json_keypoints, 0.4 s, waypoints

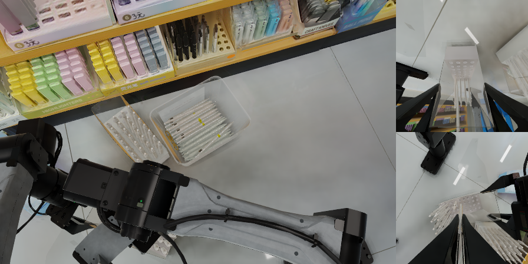R 194 115 198, -13 35 -93, 85 52 8, 7. L 262 176 124, -33 -34 -88, 73 -68 -1, 76. Camera 150 -3 792, 30 -10 -95, -30 -95 0
{"right": {"points": [209.0, 72.5, 309.7, 182.0, 107.7, 197.3, 205.3, 122.0, 199.6]}, "left": {"points": [301.8, 216.7, 229.4, 297.4, 142.7, 123.6, 227.4, 208.4, 124.1]}}

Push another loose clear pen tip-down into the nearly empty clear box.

{"right": {"points": [208.2, 80.7, 295.9, 182.9, 115.3, 183.4, 199.9, 125.7, 184.6]}, "left": {"points": [303.8, 214.7, 229.8, 298.1, 142.7, 123.3, 230.6, 206.1, 124.4]}}
